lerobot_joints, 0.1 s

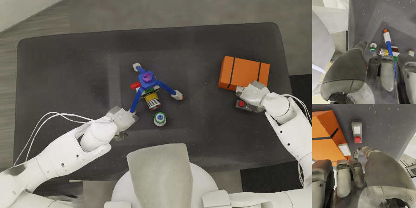R joints 18 -80 58 98 -132 5 24, 415 -365 87, 10 -3 -99, -90 -42 -8, 0, tips -41 -94 187, -39 -97 187, -23 -77 97, -4 -81 91, 15 -88 82. L joints 89 -67 -5 130 -93 34 -18, 330 106 180, -6 -1 -100, 87 -49 -5, 32, tips -45 77 197, -43 117 197, -21 75 100, -1 76 94, 18 83 84. Camera 75 26 1538, 24 -2 -97, -10 -100 0
{"right_j1.pos": 18.0, "right_j2.pos": -80.3, "right_j3.pos": 57.8, "right_j4.pos": 97.7, "right_j5.pos": -132.1, "right_j6.pos": 5.4, "right_j7.pos": 24.0, "right_grip.pos": 0, "right_thumb_x.pos": -41.2, "right_thumb_y.pos": -93.6, "right_thumb_z.pos": 187.4, "right_index_x.pos": -39.2, "right_index_y.pos": -96.7, "right_index_z.pos": 186.6, "right_middle_x.pos": -23.1, "right_middle_y.pos": -77.5, "right_middle_z.pos": 96.9, "right_ring_x.pos": -3.6, "right_ring_y.pos": -80.6, "right_ring_z.pos": 90.8, "right_little_x.pos": 15.4, "right_little_y.pos": -87.6, "right_little_z.pos": 81.9, "left_j1.pos": 88.6, "left_j2.pos": -66.6, "left_j3.pos": -4.9, "left_j4.pos": 130.3, "left_j5.pos": -93.0, "left_j6.pos": 33.8, "left_j7.pos": -18.4, "left_grip.pos": 32, "left_thumb_x.pos": -45.0, "left_thumb_y.pos": 77.2, "left_thumb_z.pos": 197.4, "left_index_x.pos": -43.0, "left_index_y.pos": 117.2, "left_index_z.pos": 196.7, "left_middle_x.pos": -20.5, "left_middle_y.pos": 75.3, "left_middle_z.pos": 100.5, "left_ring_x.pos": -1.0, "left_ring_y.pos": 76.0, "left_ring_z.pos": 94.4, "left_little_x.pos": 18.2, "left_little_y.pos": 82.8, "left_little_z.pos": 84.4}

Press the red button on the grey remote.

{"right_j1.pos": 18.0, "right_j2.pos": -80.3, "right_j3.pos": 57.8, "right_j4.pos": 97.7, "right_j5.pos": -132.1, "right_j6.pos": 5.4, "right_j7.pos": 24.0, "right_grip.pos": 0, "right_thumb_x.pos": -41.2, "right_thumb_y.pos": -93.5, "right_thumb_z.pos": 187.5, "right_index_x.pos": -39.1, "right_index_y.pos": -96.4, "right_index_z.pos": 186.5, "right_middle_x.pos": -23.1, "right_middle_y.pos": -77.5, "right_middle_z.pos": 96.9, "right_ring_x.pos": -3.6, "right_ring_y.pos": -80.6, "right_ring_z.pos": 90.8, "right_little_x.pos": 15.4, "right_little_y.pos": -87.6, "right_little_z.pos": 81.9, "left_j1.pos": 88.3, "left_j2.pos": -67.6, "left_j3.pos": -5.3, "left_j4.pos": 131.0, "left_j5.pos": -93.8, "left_j6.pos": 33.1, "left_j7.pos": -18.6, "left_grip.pos": 34, "left_thumb_x.pos": -44.6, "left_thumb_y.pos": 78.1, "left_thumb_z.pos": 197.1, "left_index_x.pos": -43.0, "left_index_y.pos": 117.0, "left_index_z.pos": 196.7, "left_middle_x.pos": -20.6, "left_middle_y.pos": 75.3, "left_middle_z.pos": 100.4, "left_ring_x.pos": -1.0, "left_ring_y.pos": 76.1, "left_ring_z.pos": 94.3, "left_little_x.pos": 18.2, "left_little_y.pos": 82.8, "left_little_z.pos": 84.4}
